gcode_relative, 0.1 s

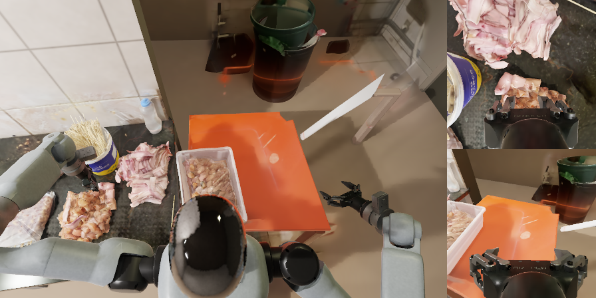R 298 -459 237, 74 33 -59, 38 -92 -3, 102. L 352 499 178, 0 0 -100, -91 -41 0, 44. Camera -91 -23 1201, 51 -1 -86, -3 -100 0

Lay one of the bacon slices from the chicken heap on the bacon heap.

T2 G91 G1 X-8.4 Y7.0 Z1.1 A0.1 B0.0 C1.1 S48.8
